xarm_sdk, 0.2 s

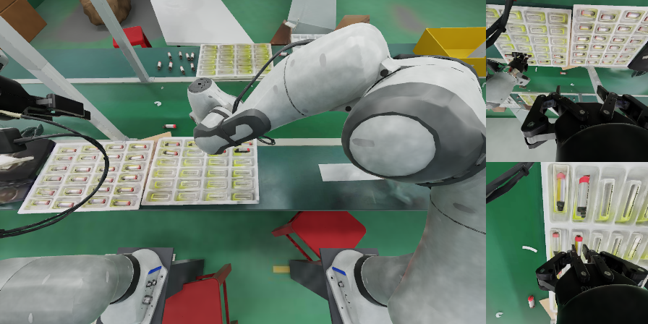R 464 121 41, 0 -1 -100, -100 -4 0, 22. L 353 422 385, 45 2 -89, -5 100 0, 88. Camera 63 -2 708, 45 2 -89, 0 -100 -2
right.set_servo_cartesian([464.2, 120.5, 40.7, 179.8, -0.3, -87.8])
right.set_gripper_position(216)
left.set_servo_cartesian([352.5, 422.2, 384.8, 179.9, 26.6, -177.5])
left.set_gripper_position(850)

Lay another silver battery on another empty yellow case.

right.set_servo_cartesian([464.2, 119.5, 41.9, 179.9, -0.3, -87.9])
right.set_gripper_position(315)
left.set_servo_cartesian([375.8, 420.0, 361.9, 179.8, 24.7, -171.1])
